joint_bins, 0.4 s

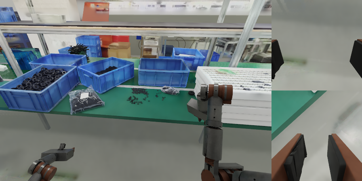R joints -54 102 102 -110 -45 115 26, 656 -364 124, 32 -38 -87, -76 -65 0, 23. L joints -81 -90 91 -99 14 44 -21, 665 462 -161, 74 1 -67, 2 -100 0, 72. Torso joints 387. Base. Camera 144 2 633, 85 0 -53, 0 -100 0

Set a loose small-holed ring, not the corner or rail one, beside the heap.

128 128 128 128 128 128 128 79 128 128 128 128 128 128 128 255 128 144 130 136
